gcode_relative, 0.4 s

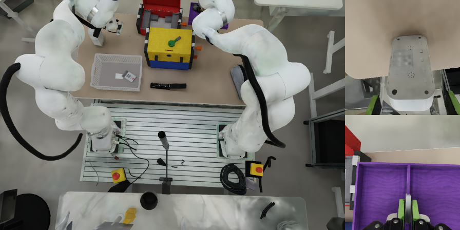R 614 -166 227, 45 -3 -89, -8 -100 0, 8. L 551 451 133, 7 52 -85, -99 13 0, 82. Camera -173 -29 1164, 22 1 -98, 4 -100 0

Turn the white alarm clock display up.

T1 G91 G1 X0.0 Y0.0 Z0.0 A0.0 B0.0 C0.0 S0.3
T2 G91 G1 X1.7 Y12.6 Z16.3 A-16.6 B2.3 C-0.5 S81.8
